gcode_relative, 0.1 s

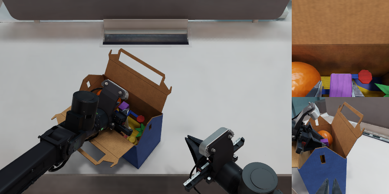R 248 -89 276, 77 60 -22, 61 -79 -1, 8. L 391 89 182, 67 -48 -57, -60 -80 -2, 35. Camera -3 10 867, 53 1 -85, 1 -100 -1

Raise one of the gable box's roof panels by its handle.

T1 G91 G1 X8.3 Y1.7 Z3.2 A0.3 B1.6 C0.9 S26.0
T2 G91 G1 X-1.3 Y0.2 Z2.6 A0.0 B0.0 C0.0 S36.3
